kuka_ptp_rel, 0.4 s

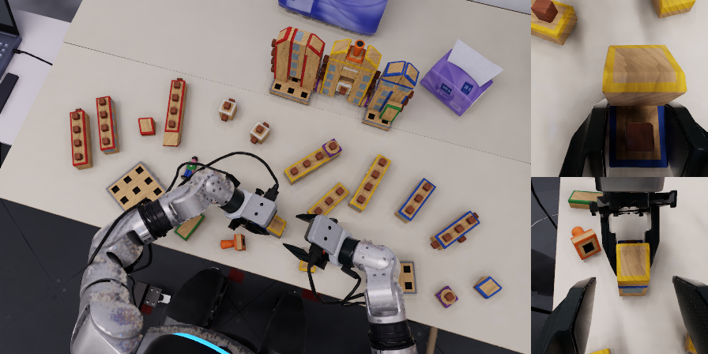R joints -34 -40 29 -2 23 23 63, 273 -20 80, 1 87 -50, 100 -2 -3, 56. L joints -37 37 -37 7 -7 20 -65, 275 35 19, 0 -71 -70, -100 2 -2, 31. Camera 137 -22 857, 26 12 -96, 43 -90 0

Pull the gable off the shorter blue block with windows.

R: PTP_REL {A1 0.05, A2 0.00, A3 -0.01, A4 -0.44, A5 -0.04, A6 0.40, A7 -0.14}
R: GRIP(55.6)
L: PTP_REL {A1 0.03, A2 0.06, A3 0.03, A4 0.02, A5 -0.02, A6 -0.07, A7 -0.03}
L: GRIP(0.0)
